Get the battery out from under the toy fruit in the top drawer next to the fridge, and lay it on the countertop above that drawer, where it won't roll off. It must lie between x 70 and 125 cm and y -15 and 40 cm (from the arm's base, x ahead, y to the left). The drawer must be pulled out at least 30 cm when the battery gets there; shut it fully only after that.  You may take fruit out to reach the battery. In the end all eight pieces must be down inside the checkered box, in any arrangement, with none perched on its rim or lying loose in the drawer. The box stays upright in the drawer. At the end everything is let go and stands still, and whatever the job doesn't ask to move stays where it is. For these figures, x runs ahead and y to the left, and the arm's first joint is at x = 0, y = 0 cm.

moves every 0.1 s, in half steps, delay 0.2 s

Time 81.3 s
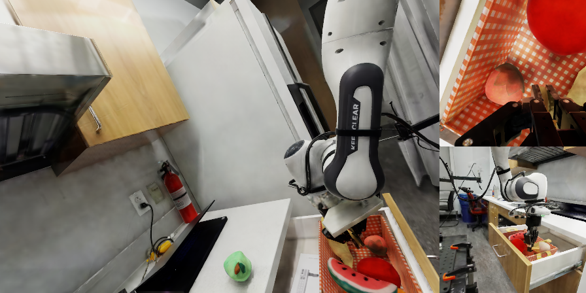C504 R555614376518598507402518504008e604466317

R405386482
R366414489
R343434496
R332448503495502497492
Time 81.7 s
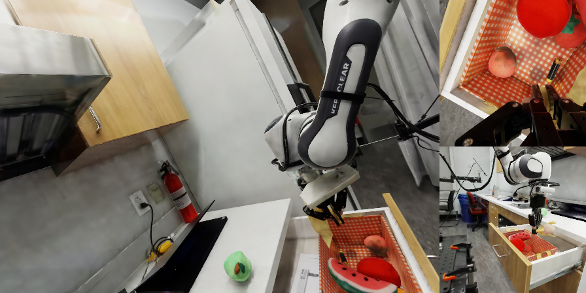C504 R545594376517598507401516503008e608461312

R326458509496504495492
R323468514496506495492
R318474514496506495492
R333482513496506495492
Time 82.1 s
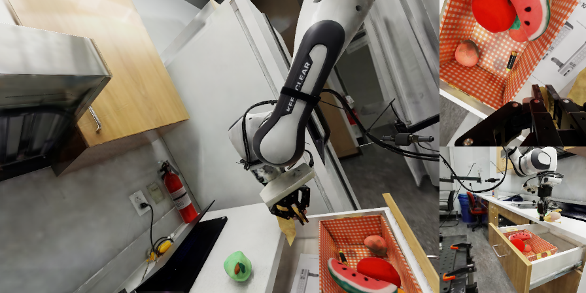C504 R521585378516598508401516502008e600467314

R349488509496506495492
R389514505495506497492
R420534501495506497492
R454546495495506497492
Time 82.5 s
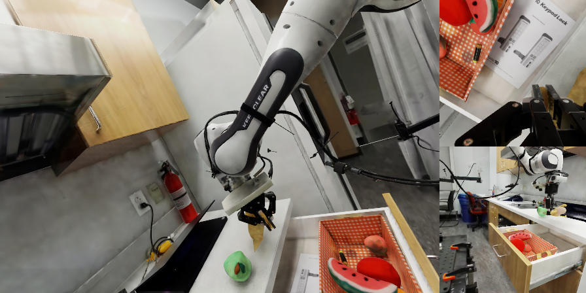C504 R500583381517598508401517502008e588478318

R473546491495506497492
R483536485497506498492
R486526484497506498492
R486512484497506501492
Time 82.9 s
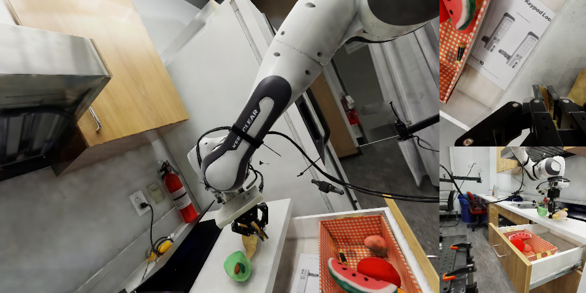C504 R496591382518598507402518502008e582485321

R486502484497506501492
R486496484499506502524
R489494484499506502524
R489494484499506502523
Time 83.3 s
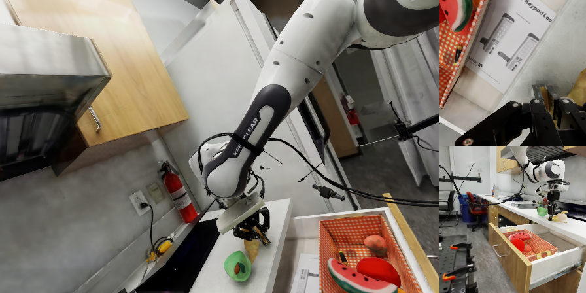C504 R496593382519598506402519502009e581487321

R489494484497506501514
R489494484
R490494482
R488482481
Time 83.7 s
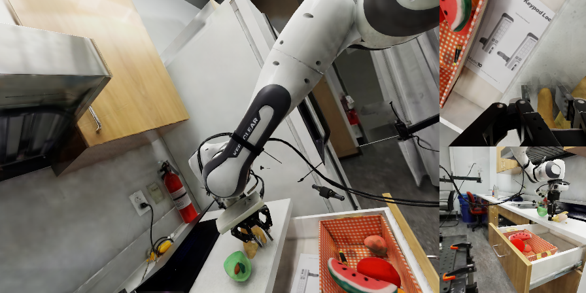C504 R496592382518598506402518502032e581487321

R486470480
R485436479497504501528
R487406476498504499528
R508384475497496501525
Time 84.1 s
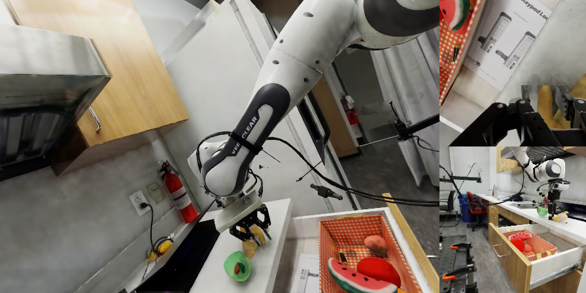C504 R494590383518598507402518502034e582486321

R530374474495488501516
R567402475495462504507
R598434473493440508500
R633466473494420510500
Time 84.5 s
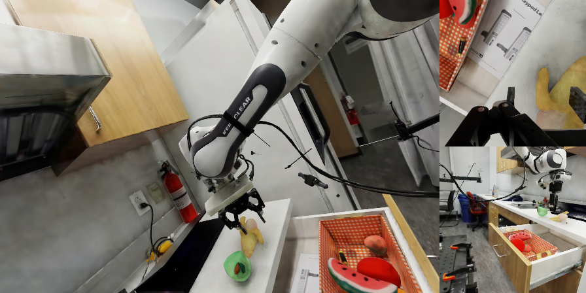C504 R495574384514599509401515492060e588479319

R656484471494408513500
R668494466496402514500
R672498459495398516500
R661518455495406516500
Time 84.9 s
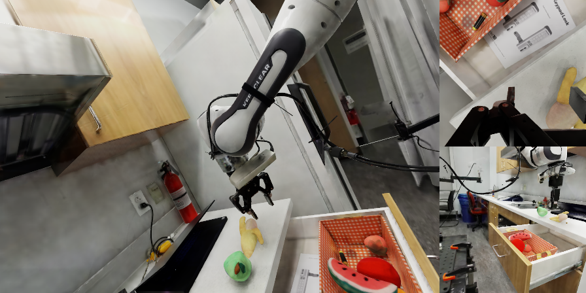C504 R510572387505599510411509455060e599468316

R648538452495416516500
R626582455497436512500
R608616458498452511500
R585630460498466508500
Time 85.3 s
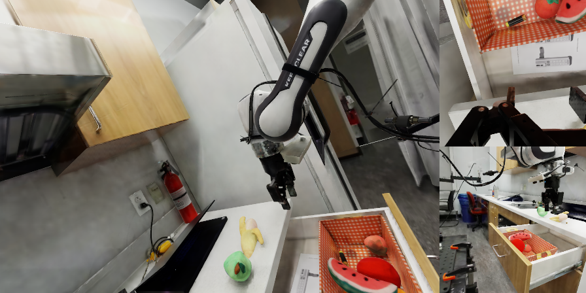C504 R531578386494600508439503421060e612459313

R567628466499472506500
R544598473499480506500
R529570480500486504500
R512536484498494503500
